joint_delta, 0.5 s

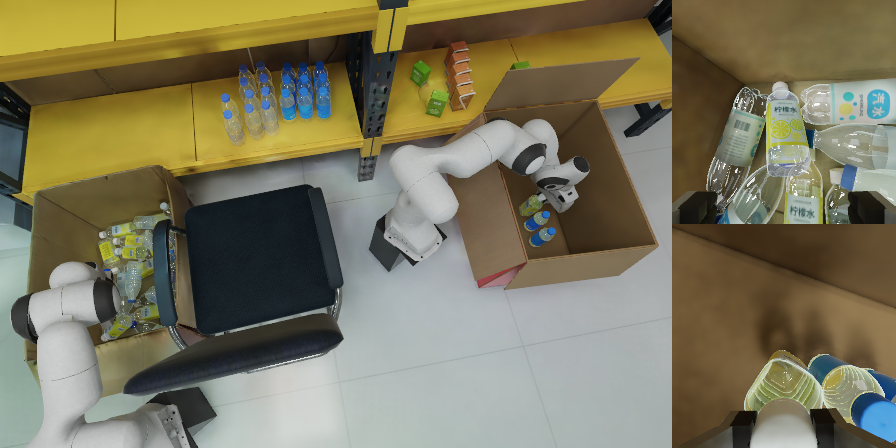R joints -98 81 -17 -70 30 146 19, -260 -1155 196, -1 3 -100, -98 19 1, 30. L joints -31 65 20 -111 -16 158 -26, 485 511 210, -18 29 -94, 89 -36 -28, 73. Camera -223 -28 1734, 26 -22 -94, -63 -77 0

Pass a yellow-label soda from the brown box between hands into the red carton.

R488556508577506504517470 L501565503561492483464501
